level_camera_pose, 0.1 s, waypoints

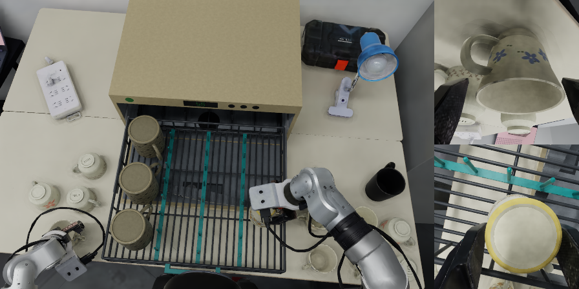R 111 809 189, -43 90 -8, -17 1 99, 54. L -379 905 147, -22 91 34, -83 0 -55, 81. Camera 958, 0 92 40, 100 0 0
R528702297457590492483501599054 L405726287478591534417500445081

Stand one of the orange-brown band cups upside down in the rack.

R528704297458590491482502598039 L405728287478591534417501444081
